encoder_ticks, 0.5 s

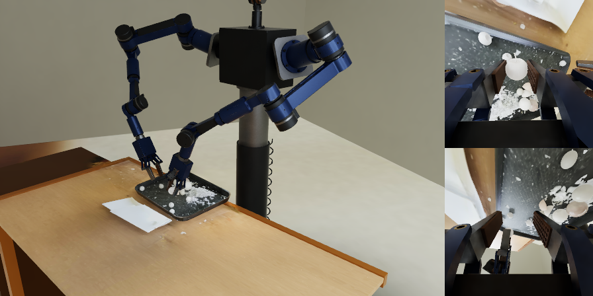R joints -33 52 -84 -68 -33 -76, 386 -186 120, -9 52 -85, -95 -29 -8, 49. L joints 25 97 -44 92 -36 110, 387 -65 93, 8 -40 -91, 20 -89 41, 31. Torso joints 249. Base. Camera 1229 1228 846, -62 -71 -34, -75 66 0
1677,2637,1092,1275,1675,1183,49,2330,3150,1551,3098,1641,3295,31,249,0,0,2048

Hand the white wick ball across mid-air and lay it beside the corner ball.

1667,2634,1096,1410,1717,1114,49,2343,3120,1527,3030,1680,3434,24,249,0,0,2048
